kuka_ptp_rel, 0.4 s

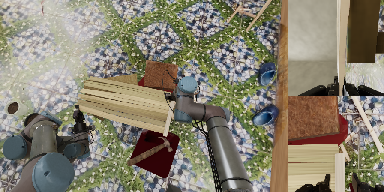R joints 104 -64 99 -126 -90 -174, 560 -173 67, 0 0 -100, 15 -99 0, 44. L joints -17 -45 152 -107 -53 -269, 288 390 2, 80 60 0, -1 0 -100, 7. Camera 286 -87 959, 25 11 -96, 40 -92 0

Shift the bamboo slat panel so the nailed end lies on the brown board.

R: PTP_REL {A1 0.01, A2 1.67, A3 0.88, A4 -2.58, A5 0.01, A6 -0.01}
R: GRIP(43.8)
L: GRIP(0.0)
